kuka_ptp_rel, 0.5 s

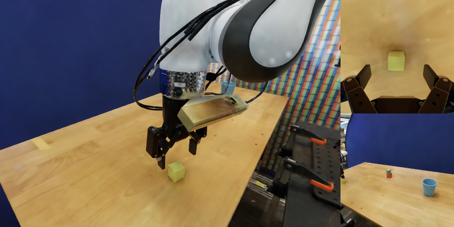R joints 35 22 3 -132 -3 155 56, 415 321 52, 0 0 -100, -28 -96 0, 88. Camera 230 592 327, 56 -71 -42, -78 -63 3

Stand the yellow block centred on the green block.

PTP_REL {A1 0.35, A2 3.82, A3 -0.38, A4 0.95, A5 -0.39, A6 2.87, A7 0.35}
GRIP(88.1)
